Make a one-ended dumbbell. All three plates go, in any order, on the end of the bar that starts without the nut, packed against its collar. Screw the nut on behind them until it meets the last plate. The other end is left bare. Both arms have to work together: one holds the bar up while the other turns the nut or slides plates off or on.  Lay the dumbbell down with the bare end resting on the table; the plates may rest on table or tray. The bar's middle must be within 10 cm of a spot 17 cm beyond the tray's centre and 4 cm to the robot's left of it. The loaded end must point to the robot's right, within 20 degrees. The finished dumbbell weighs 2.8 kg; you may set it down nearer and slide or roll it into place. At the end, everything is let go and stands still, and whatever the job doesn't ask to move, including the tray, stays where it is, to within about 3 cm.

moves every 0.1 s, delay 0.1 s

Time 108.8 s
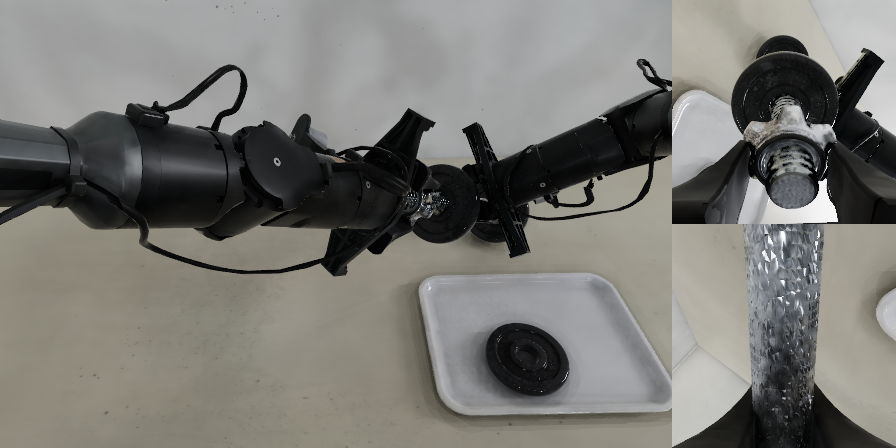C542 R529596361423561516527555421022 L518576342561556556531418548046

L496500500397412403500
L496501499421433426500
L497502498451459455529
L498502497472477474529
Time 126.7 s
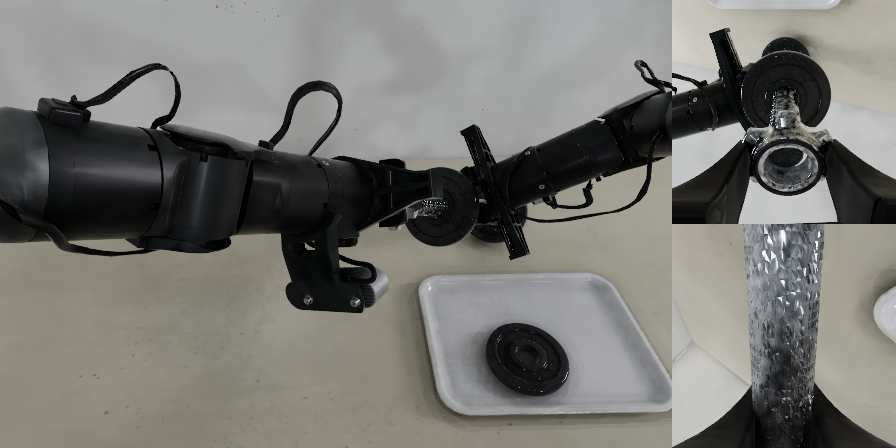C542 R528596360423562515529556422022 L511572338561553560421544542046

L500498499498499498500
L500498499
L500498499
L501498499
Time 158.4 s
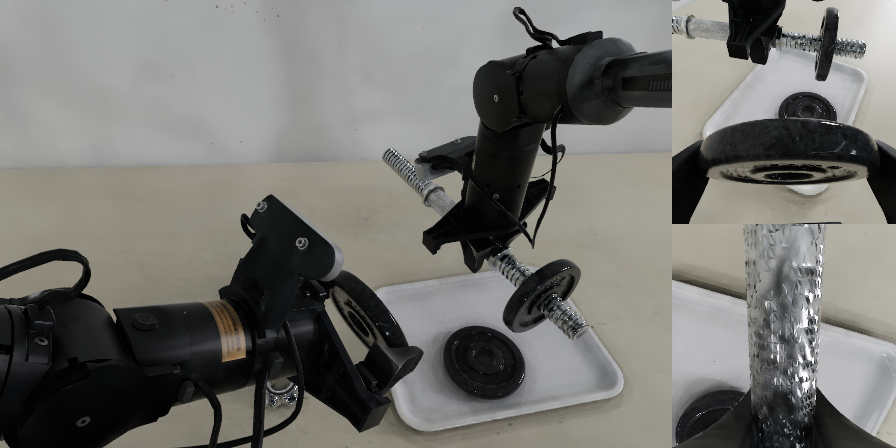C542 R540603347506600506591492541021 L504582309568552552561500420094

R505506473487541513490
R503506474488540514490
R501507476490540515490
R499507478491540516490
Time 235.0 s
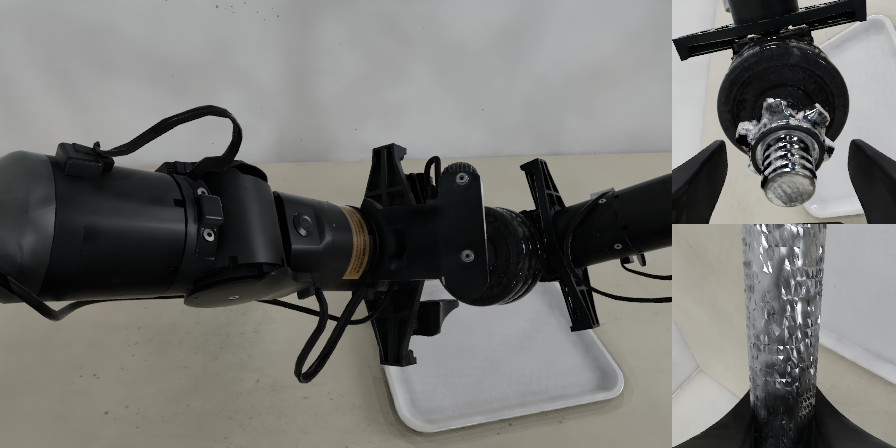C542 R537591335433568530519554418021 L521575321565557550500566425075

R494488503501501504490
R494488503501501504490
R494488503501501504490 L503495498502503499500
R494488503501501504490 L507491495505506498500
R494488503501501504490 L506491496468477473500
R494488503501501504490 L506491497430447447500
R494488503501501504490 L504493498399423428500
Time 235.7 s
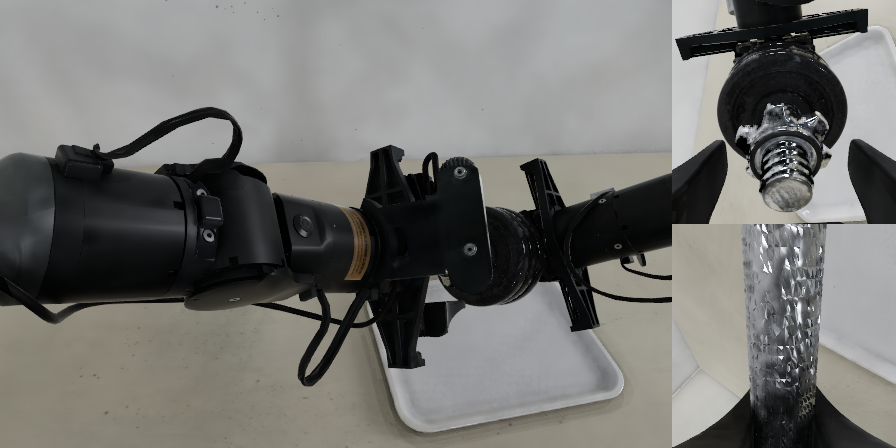C542 R537591335433568530519554418021 L521575320566557549517553417075

R494488503501501504490 L503493500388414421500
R495488503501501504490 L502494501385412420500
R495488503501501504490 L501494502385411421500
R494488503501501504490 L500494502385411422500
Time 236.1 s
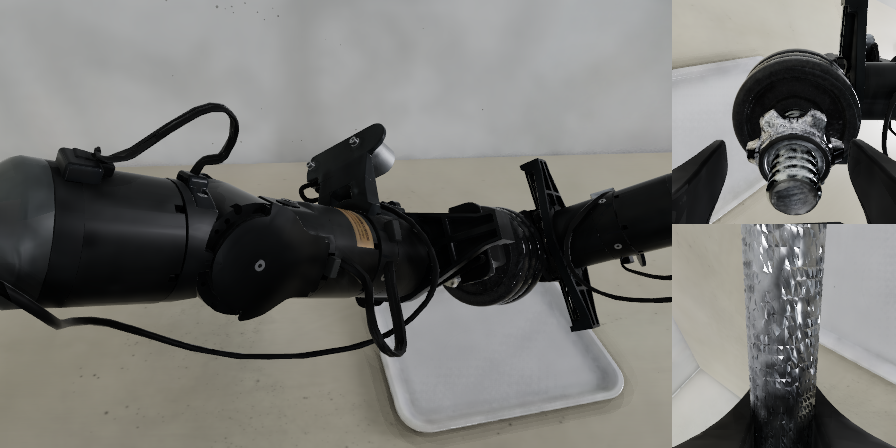C542 R537591335433568530519554418021 L523575318567558546568427491075

R494488503501501504490 L500494503385411422500
R494488503501501504490 L500493503385411423500
R494488503501501504490 L500493503385411423500
R494488503501501504490 L500494504455463469467
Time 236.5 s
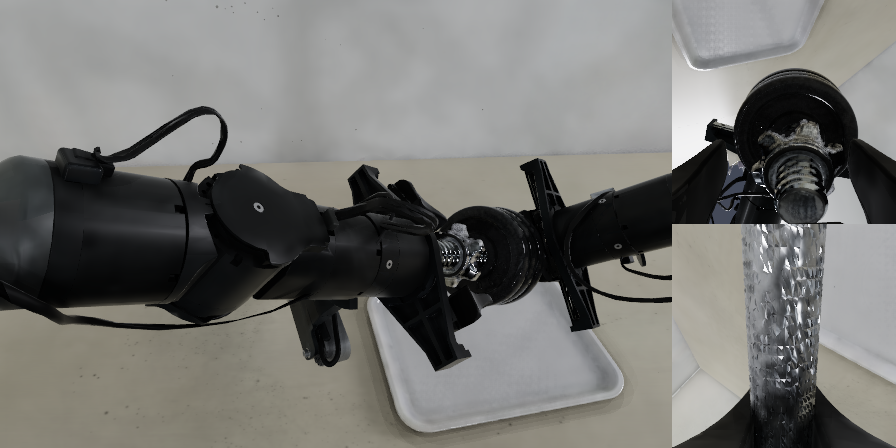C542 R537591335433568530519554418021 L523574318570556545455486588075

R494488503501501504490 L500494505524515515467
R494488503501501504490 L500494505577556550480
R495488503501501504490 L502495503596571563495
R495488503501501504490 L502495503601574566500
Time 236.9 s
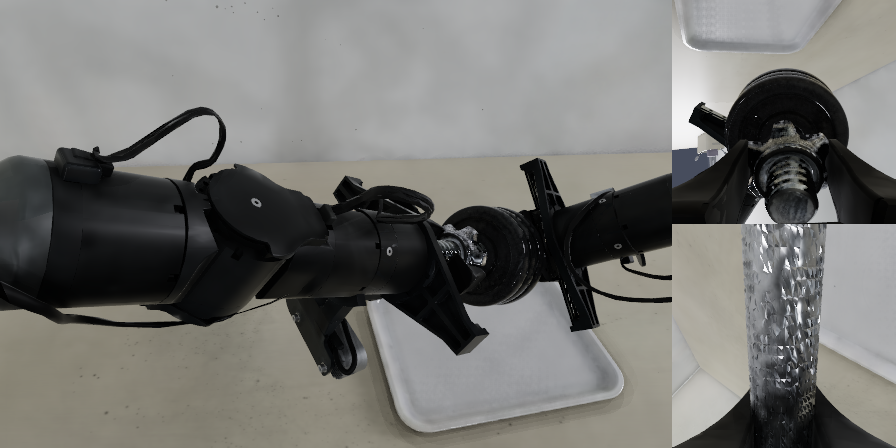C542 R537591335433568530519554418021 L523574319569555546465470589046

R495488503501501504490 L503496501601576567495
R494488503501501504490 L504497499602576568505
R495488504501501504490 L504499499602577569500
R495488504501501503490 L503500498591568562500
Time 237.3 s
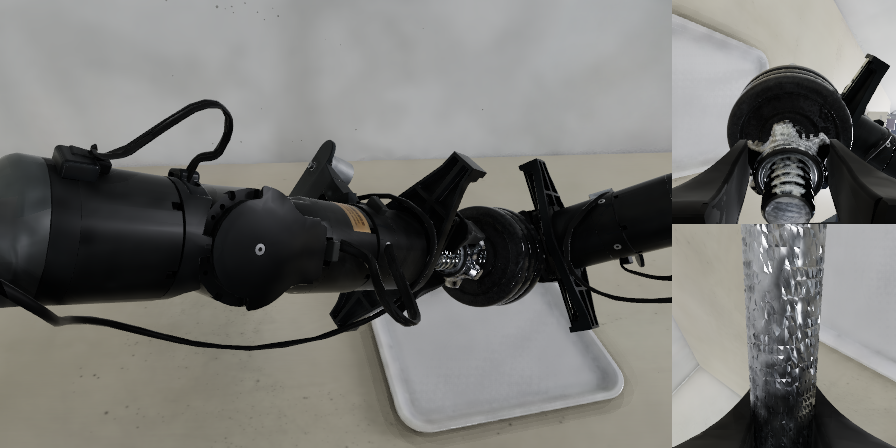C542 R536591334432568529519554418021 L523573320568555548569430482046

R496488504501502503490 L503501499580560554500
R496488505501502504490 L502502500571553548500
R497488505501502504490 L501503501568551546500
R497488505501502504490 L500503502568550546500
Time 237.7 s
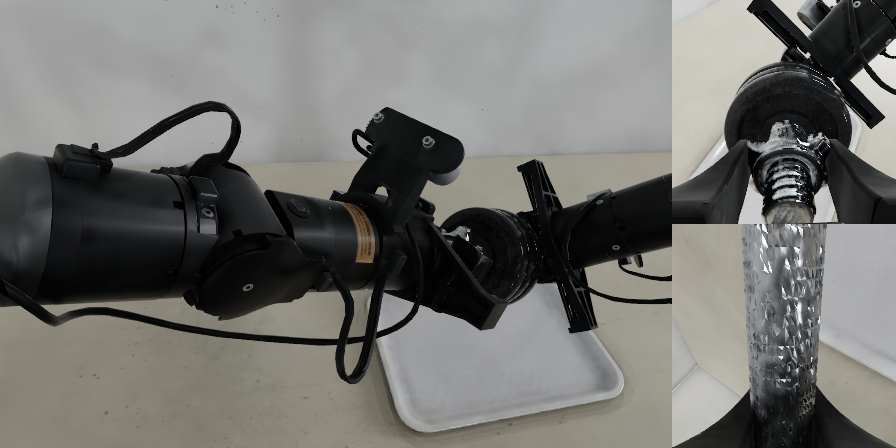C542 R536591334432568529519554418021 L523573320568554549554507416046

R497488505501502504490 L500503502568550546500
R497488505501502503490 L500502503567550545500
R497487505501502503490 L500501504567550545500
R497487505502501504490 L500501504567550545500
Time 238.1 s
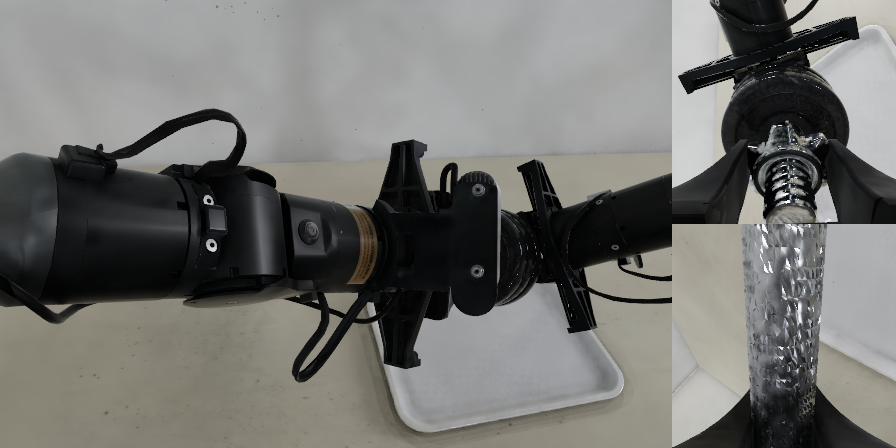C542 R536591334433568529518553417021 L524573320569554548475580446046

R497487504502501503490 L500500504567550545500
R497487504503500503490 L501499504567550545500
R497488504502500503490 L501498504568550545500
R496488504503500503490 L501498504582560553500
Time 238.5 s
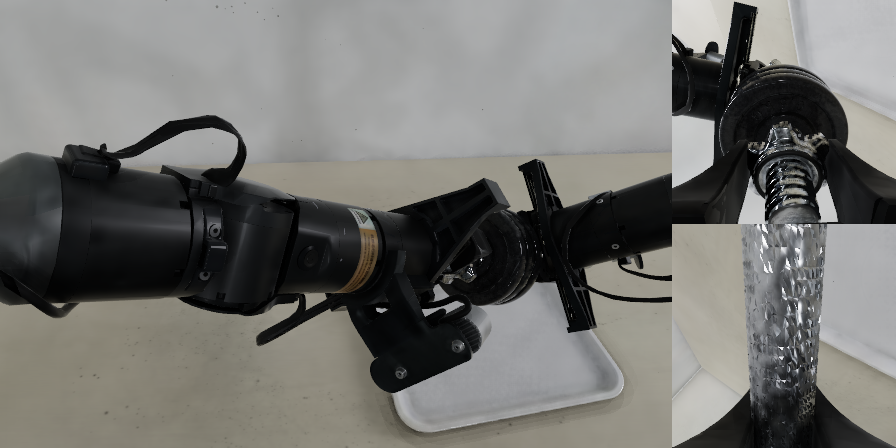C542 R536591334432568529517553417021 L524574320569554548431570521046

R496488504502500503490 L502497504565548543500
R496488504502500503490 L502497503565547542500
R496488504502501503490 L503496503555541537500
R496488504502501503490 L504496501543533529529
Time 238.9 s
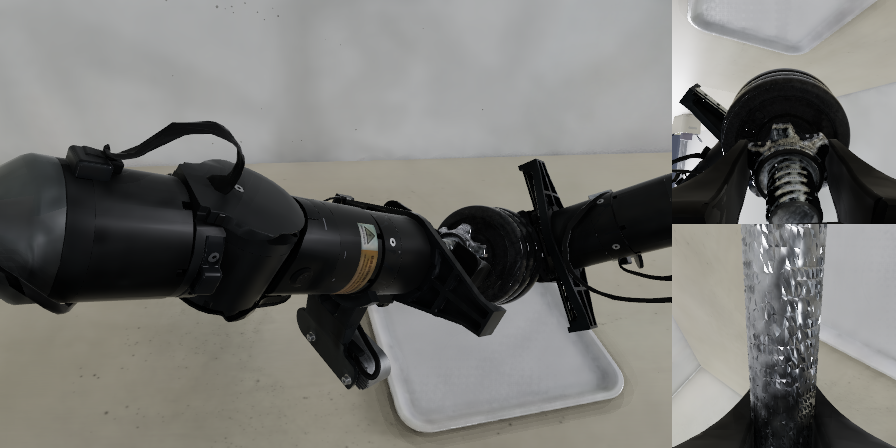C542 R536591334432568529518554417021 L523574320569555547447494585046

R496488504502501503490 L504495500529523520529
R496488504502501503490 L504496500472480481519
R496488504502501503490 L504496501421442448500
R496488504502501503490 L504496501384414422500
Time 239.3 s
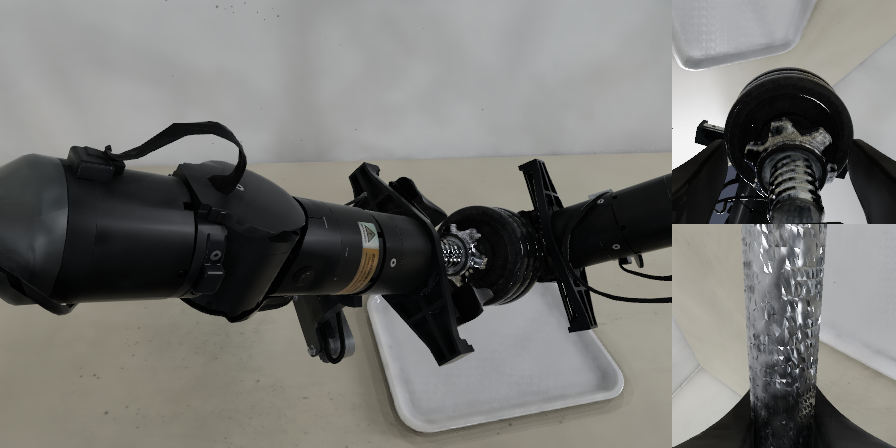C542 R536591334432568529518554418021 L524574320569555547455481588075

R496488504501501503490 L503496501371404413500
R496488504501501503490 L502496503368401412500
R496488504501501503490 L502497503368401411500
R496488504501501503490 L501498503367401411500
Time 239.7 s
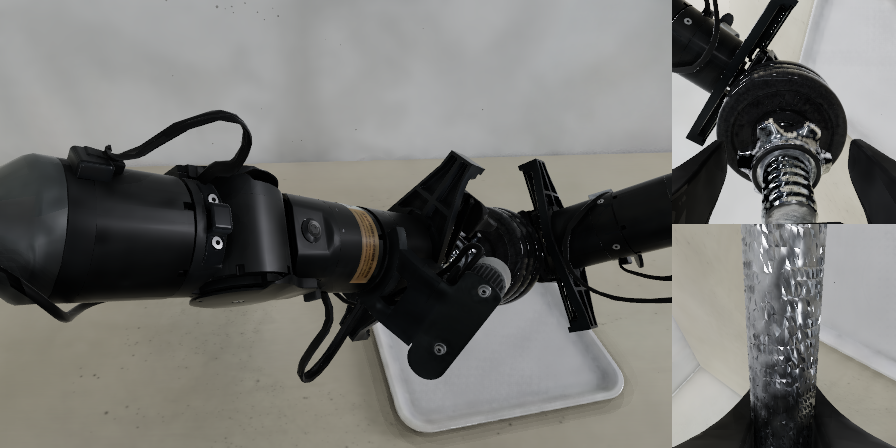C542 R536591334432568529518554418021 L523574320568554549467583455075

R496488504501501503490 L501498502367400411500
R496488504501501503490 L501499502367400411500
R496488504501501503490 L501500501367400411500
R496488504501501503490 L501499501368400412500
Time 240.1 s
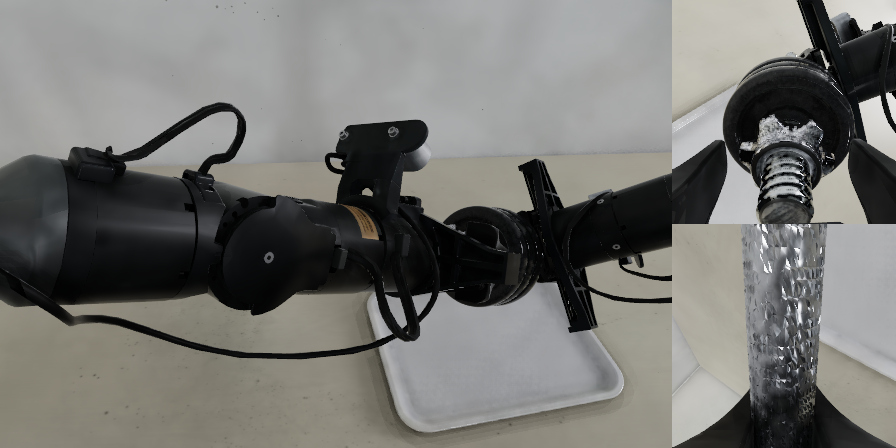C542 R536591334432568529518554418021 L524574320568556548573445461075

R496488504501501503490 L501499501368400412500
R496488504501501503490 L501498502368400413500
R496488504501501503490 L501498502384413422500
R496488504501501503490 L502496503411433441500
